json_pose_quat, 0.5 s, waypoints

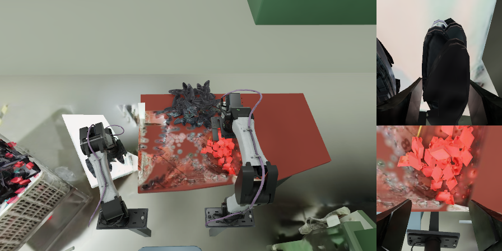R 306 -224 160, 33 3 -94, 10 -99 0, 84. L 394 373 -235, 23 9 -97, 53 -84 5, 60. Camera -141 -41 969, 54 -2 -84, -2 -100 1
{"right": {"position": [0.306, -0.224, 0.160], "rotation": [0.007, -0.984, -0.052, -0.168], "gripper": 0.084}, "left": {"position": [0.394, 0.373, -0.235], "rotation": [0.012, -0.952, -0.279, -0.125], "gripper": 0.060}}

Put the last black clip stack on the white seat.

{"right": {"rotation": [0.007, -0.985, -0.052, -0.167]}, "left": {"position": [0.388, 0.374, -0.156], "rotation": [0.013, -0.952, -0.279, -0.125]}}
